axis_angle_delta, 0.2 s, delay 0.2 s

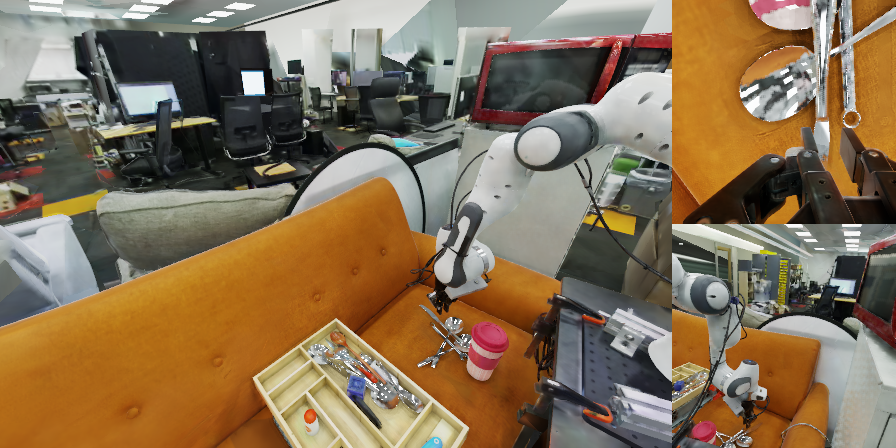R 467 -190 128, -7 2 -100, 57 82 -3, 24. Camera 324 594 907, 55 -68 -50, -79 -61 -3

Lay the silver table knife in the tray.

position: 0.5 0.1 -0.1; rotation: -0.08 -0.44 0.89 3.0
